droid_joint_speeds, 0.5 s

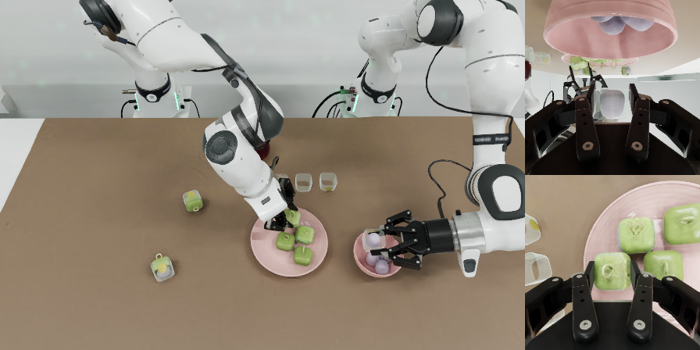R joints 9 33 26 -98 18 140 -49, 569 41 51, -6 48 -88, 92 -32 -23, 45. L joints 6 39 -8 -85 -60 99 -56, 675 225 110, -9 -91 -41, 99 -10 0, 44. Camera 1042 -65 880, -59 3 -81, 3 100 2

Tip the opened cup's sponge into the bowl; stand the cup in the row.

[0.00, 0.02, 0.00, -0.01, 0.00, 0.02, -0.01, 0.77, 0.01, 0.06, 0.00, 0.10, 0.01, -0.03, 0.03, 0.77]
